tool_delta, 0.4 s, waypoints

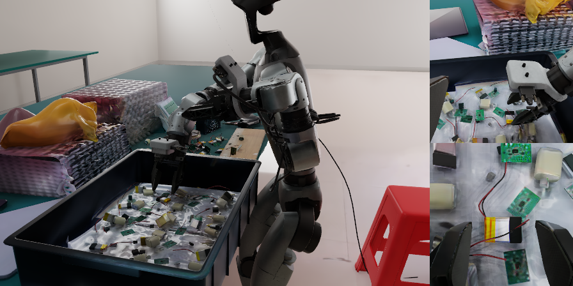R -121 400 855, -21 78 -59, -94 1 35, 42. L -34 189 781, -85 25 46, 47 -2 88, 82. Camera 457, 0 32 95, 100 0 0

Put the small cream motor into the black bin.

R503500495501500499501
